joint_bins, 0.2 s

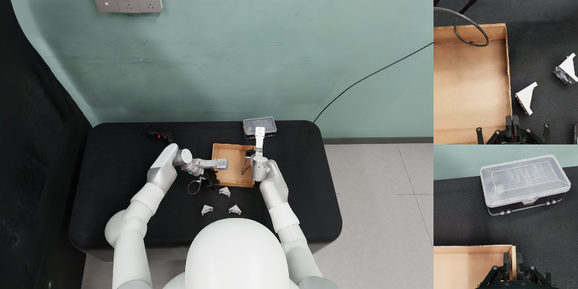R joints 42 7 -26 -57 42 42 -32, 672 -175 49, 71 -7 -70, -10 -100 0, 9. L joints -65 16 72 -44 -14 9 -68, 514 7 52, -7 -61 -79, -99 10 1, 2. Camera -5 44 1288, 50 -3 -87, -3 -100 2

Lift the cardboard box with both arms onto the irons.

127 128 135 109 133 146 115 17 123 139 125 104 125 145 123 0
